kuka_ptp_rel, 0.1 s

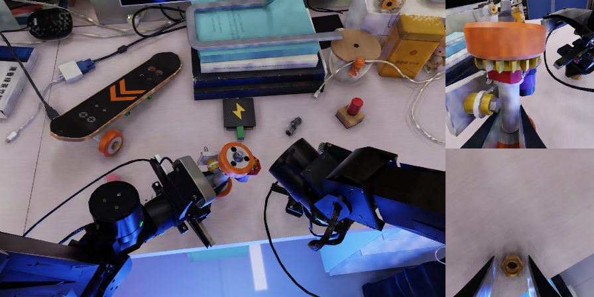R joints 35 94 52 -40 19 65, 269 -173 18, 29 -20 -94, -50 -86 2, 32. L joints -34 109 30 68 24 18, 316 -2 76, 50 -84 -19, -86 -47 -19, 18. Camera 77 17 605, 49 -5 -87, -11 -99 0

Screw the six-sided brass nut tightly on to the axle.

R: PTP_REL {A1 -0.20, A2 -1.10, A3 1.44, A4 -2.87, A5 -1.33, A6 -1.87}
R: GRIP(32.3)
L: GRIP(0.0)
